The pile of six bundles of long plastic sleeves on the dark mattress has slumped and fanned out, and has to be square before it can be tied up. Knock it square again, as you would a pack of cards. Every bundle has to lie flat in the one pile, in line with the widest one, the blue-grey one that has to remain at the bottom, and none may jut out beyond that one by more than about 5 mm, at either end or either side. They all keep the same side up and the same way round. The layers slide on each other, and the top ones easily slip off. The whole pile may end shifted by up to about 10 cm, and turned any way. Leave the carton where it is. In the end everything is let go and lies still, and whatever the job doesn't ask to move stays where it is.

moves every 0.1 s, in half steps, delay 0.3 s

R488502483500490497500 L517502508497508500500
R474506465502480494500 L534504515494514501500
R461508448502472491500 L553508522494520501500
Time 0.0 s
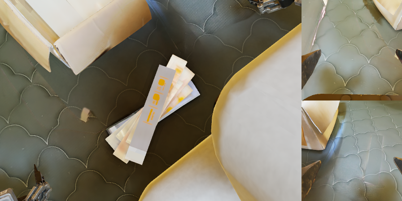C581 R559751360434558548559501581102e664657271 L433757253471562573592498539101e506666138

R454510441500468490500 L562510527493524500500
R466506459499476494500 L546508519494516501500
R466508459501476496500 L544506521494516501500
R461514448502470491500 L555510524494522501500
R470510460500478493500 L542506521497518500500
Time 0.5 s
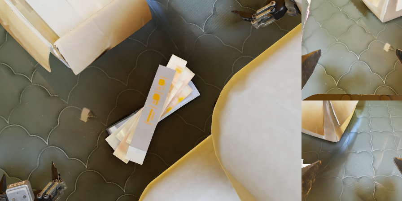C581 R552753350430562535542497591102e665655278 L443759257480565573597500526101e502665137

R466510462501478496500 L542510521494516501500
R460518450502470491500 L552514524492520501500
R469514462500476493500 L542506521496516499500
R467512460499476494500 L542510521497518500500
R463520450502470491500 L550518523493522502500
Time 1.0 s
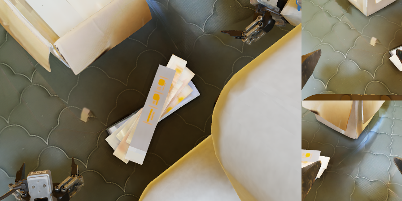C581 R543756338428567518518493598102e664656288 L455762262492570571600503509101e495665137

R472514464502478494500 L541514518494516501500
R469516464501478496500 L540512520496516499500
R463526452502470491500 L550520523493522500500
R471520466500478493500 L538516519494516501500
R470520467499478494500 L540518517494516501500
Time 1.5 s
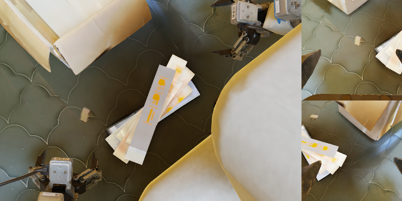C581 R536760329429570505499492600102e662660297 L464765266501573569600504495101e489667139

R467530458502470491500 L548526519493520502500
R471522468502478494500 L537518518497516500500
R470524467501478496500 L538522516496516499500
R467536458502470491500 L544530518492522501500
R471526468500478493500 L535522516494516501500
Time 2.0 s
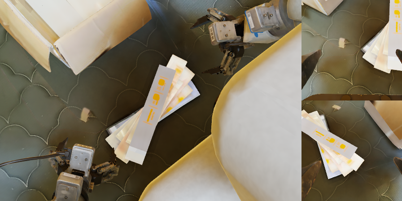C581 R528766318435575489475492597102e655668304 L474770270511576564598504479101e483672143

R470526473502480494500 L532524517494516501500
R470540463502472491500 L544534515492522501500
R474530468499478494500 L535524516494516501500
R475532474502478494500 L532528517494516501500
R474542465502472491500 L541536516494520501500
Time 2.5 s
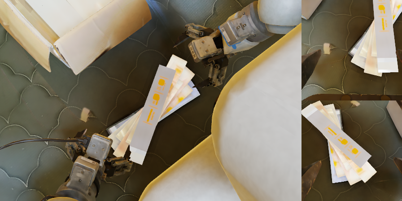C581 R521774308445580475452494587102e645679310 L485777274521580556592503461101e477678150

R474532471499478494500 L531528516494516501500
R479530482502482494500 L527526510494514501500
R484534481502480494500 L523526512496514502500
R481530476499482494500 L526526512496512499500
R488526486502486494500 L521522508496510499500
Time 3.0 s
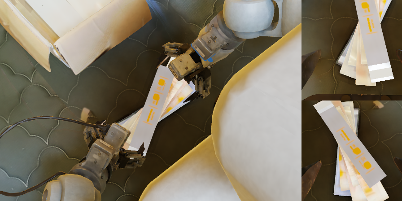C581 R516782301455583466435496576102e633688314 L492783278527583549586502449101e473685158

R492516491501492496500 L511514506497506500500
R493514492500492497500 L509512504497504500500
R495516494501492498500 L510514503497506500500
R495514494501492498500 L512512504499506502500
R496512492500492497500 L509512504499506502500e510512510
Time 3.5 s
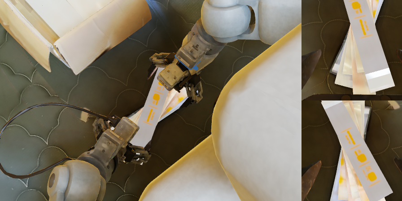C581 R512787297463584461427499568102e625693316 L497788280531584544582500442101e472689163

R495512494500494497500 L510510503e510512510
R495512494501494498500 L506510505498504499500
R498512493501494498500 L504510505
R498508496 L505504504
L504502501
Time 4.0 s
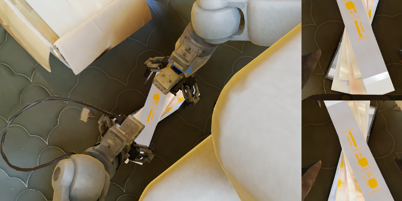C581 R511790295466585460423499564102e621695317 L499790280532585541579500439101e472691165

hold
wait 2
R498504499 L505504504
R500508497 L508508506
R500510497500498500500 L508510509
R498510499 L507510508
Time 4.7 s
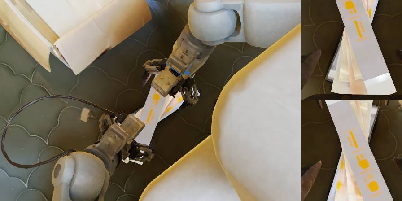C581 R510791294467585459422500562102e619696317 L500791281533585541578500438101e472692167

R498506499 L504506505
R498506499 L504506505500498500500
R497508498 L506508509e519510504
R497510498500498500500 L508510509e522512507
R497510498 L507510508500496500500
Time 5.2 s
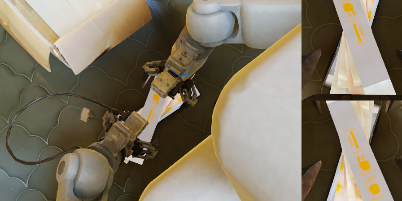C581 R510793294468585459421500562102e618696317 L501793282533585541579500438101e474694168

R500506500 L502508501
R501508498 L500510500
R500512500 L497514498
R500516500 L497516500
R500516500 L497516500
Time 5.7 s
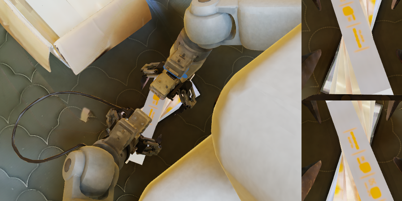C581 R510795293468585459421500561102e617697316 L503795284532585542579500439101e477696169

R502516501 L499514502
R500516500 L500514500
R500516500 L500514500
R500512500 L500514500
R500514503 L500514500
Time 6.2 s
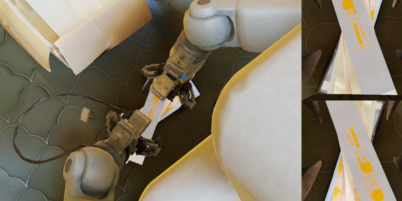C581 R510798293468585459421500561102e616698316 L503798284532585542580500440101e478697170

R500514503 L499514502
R500516500 L500516500
R500516500 L500516500e514508505
R500516500 L500516500e514508505
R500516503 L498514499
